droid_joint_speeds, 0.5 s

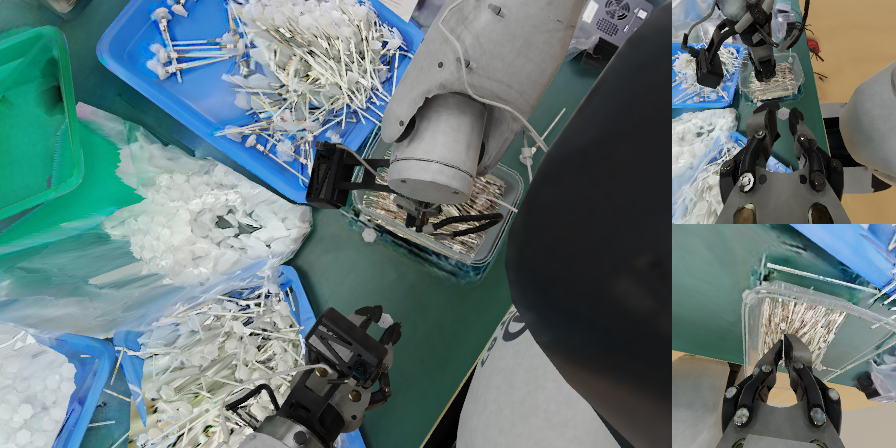R joints 10 -57 -42 -118 35 51 28, 251 -132 47, 0 0 -100, 39 -92 0, 1. L joints 65 -30 -26 -119 62 -30 0, 205 23 147, -2 -92 -40, -100 2 0, 13. Camera 200 111 1078, 11 -16 -98, -82 -57 0

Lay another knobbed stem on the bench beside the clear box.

[0.21, 0.03, -0.04, -0.20, 0.04, 0.01, -0.02, 1.00, 0.00, 0.00, 0.00, 0.00, 0.00, 0.00, 0.00, 1.00]
